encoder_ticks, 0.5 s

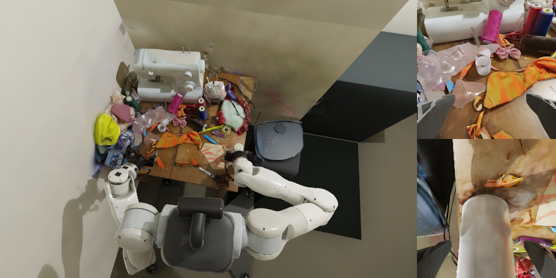R joints -51 -29 14 -128 -83 -11 66, 389 -163 63, 63 0 -78, 0 100 0, 81. L joints 118 -81 -124 -135 5 49 -51, 351 298 139, 78 -23 -58, -28 -96 1, 82. Camera 29 -28 1201, 34 2 -94, 5 -100 -1
1467,1718,2209,595,1109,1918,2802,81,3388,1128,635,514,2106,2610,1467,82

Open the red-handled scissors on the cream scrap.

1435,1757,2220,480,1165,2011,2891,78,3388,1128,635,514,2106,2610,1467,82
